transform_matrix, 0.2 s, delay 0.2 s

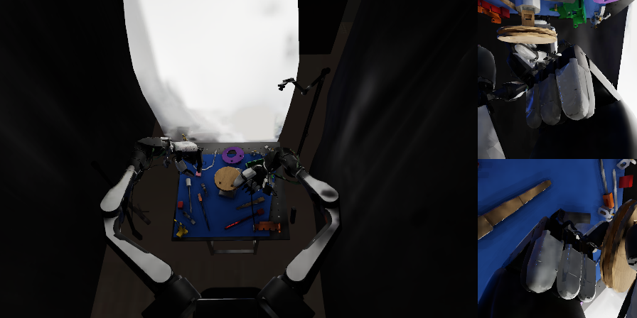R 413 -14 109, 3 100 1, 0 -1 100, 15, tips 47 94 64, 49 52 70, 27 75 4, 40 74 -11, 54 71 -26. L 449 152 153, -77 -57 -30, 59 -80 0, 18, tips 31 -97 70, 28 -55 72, 13 -73 13, 26 -76 -3, 41 -77 -15. Camera -139 -24 1206, 53 0 -85, 0 -100 0
right matrix: -1.000 0.002 0.028 0.413 0.028 -0.009 1.000 -0.014 0.002 1.000 0.009 0.109; gripper: 0.015; thumb: 0.047 0.094 0.064; index: 0.049 0.052 0.070; middle: 0.027 0.075 0.004; ring: 0.040 0.074 -0.011; little: 0.054 0.071 -0.026
left matrix: 0.237 0.595 -0.768 0.449 0.180 -0.804 -0.567 0.152 -0.955 -0.004 -0.297 0.153; gripper: 0.018; thumb: 0.031 -0.097 0.070; index: 0.028 -0.055 0.072; middle: 0.013 -0.073 0.013; ring: 0.026 -0.076 -0.003; little: 0.041 -0.077 -0.015

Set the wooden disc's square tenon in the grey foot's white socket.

right matrix: -1.000 -0.001 0.029 0.415 0.029 -0.009 1.000 -0.014 -0.001 1.000 0.009 0.102; gripper: 0.000
left matrix: 0.237 0.594 -0.768 0.449 0.180 -0.804 -0.567 0.152 -0.955 -0.004 -0.297 0.153; gripper: 0.023
